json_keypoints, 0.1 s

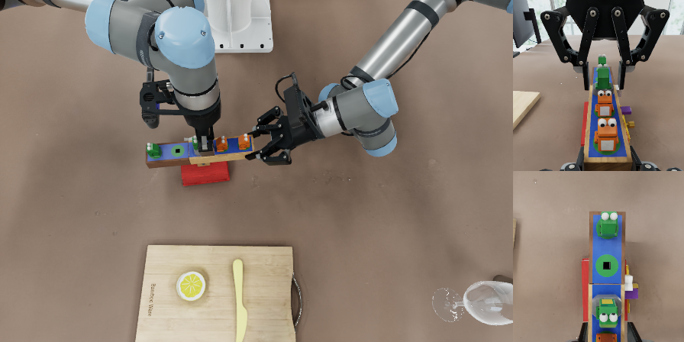R 491 -54 142, 0 1 -100, -100 -7 0, 47. L 484 37 98, 6 -86 -51, -100 -7 -1, 49. Camera 848 10 803, -39 5 -92, 5 100 4
{"right": {"points": [490.6, -55.2, 261.8, 524.1, -51.6, 141.8, 457.3, -56.1, 141.7]}, "left": {"points": [476.7, 139.4, 159.3, 450.0, 34.3, 97.4, 518.8, 39.0, 98.3]}}

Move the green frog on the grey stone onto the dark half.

{"right": {"points": [492.0, -74.4, 264.9, 525.5, -72.4, 145.0, 459.3, -77.0, 144.8]}, "left": {"points": [476.6, 139.4, 159.3, 470.2, 35.7, 97.6, 498.7, 37.6, 98.0]}}
